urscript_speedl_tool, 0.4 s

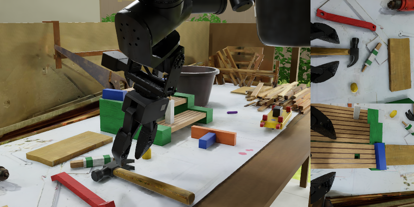R -50 235 1174, -15 97 -20, -81 -1 58, 87. L -56 298 715, -27 94 21, 62 0 79, 49. Camera 351, 0 23 97, 100 0 0

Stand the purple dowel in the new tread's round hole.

speedl(in_tool([0.005, 0.001, -0.040, 0.00, 0.00, 0.00]), a=5) # right
rq_move(13) # right
speedl(in_tool([0.000, 0.000, 0.000, 0.00, 0.00, 0.00]), a=5) # left
rq_move(118) # left
